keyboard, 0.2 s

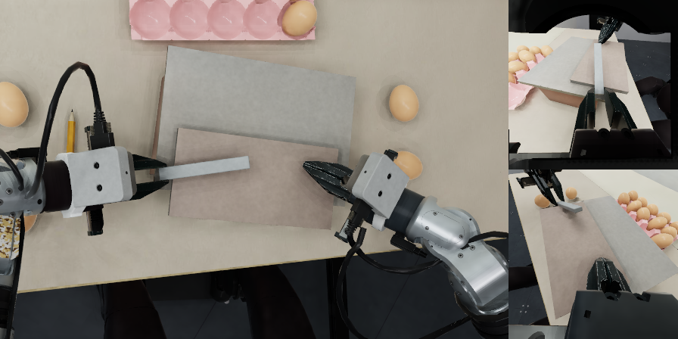R 262 608 5, -69 59 41, 50 -2 86, 0. L 82 613 -2, 93 35 10, 12 -5 -99, 14. Camera 699, 30 95 1, 95 -30 0

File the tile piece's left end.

R> d1 w1 L> a1 s10 i1 e2 x14
